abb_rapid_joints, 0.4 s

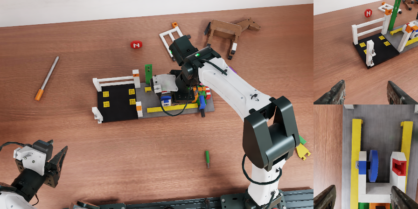R joints 24 118 93 -58 -17 -68, 360 -26 100, -2 31 -95, 100 6 0, 55. L joints 66 61 44 -79 64 97, 190 308 218, 80 -40 -45, -44 -90 1, 40. Camera 49 61 910, 33 -4 -94, -8 -100 1
T_ROB_R: MoveAbsJ [24.3,117.6,92.6,-57.6,-17.3,-67.6], vmax, fine, tool0;
T_ROB_R: g_MoveTo 55.0;
T_ROB_L: MoveAbsJ [66.5,60.8,44.2,-79.5,63.5,96.8], vmax, fine, tool0;
T_ROB_L: g_MoveTo 39.6;

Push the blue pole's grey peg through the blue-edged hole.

T_ROB_R: MoveAbsJ [25.1,118.6,90.8,-54.4,-17.1,-66.8], vmax, fine, tool0;
T_ROB_R: g_MoveTo 56.2;
T_ROB_L: g_MoveTo 39.7;
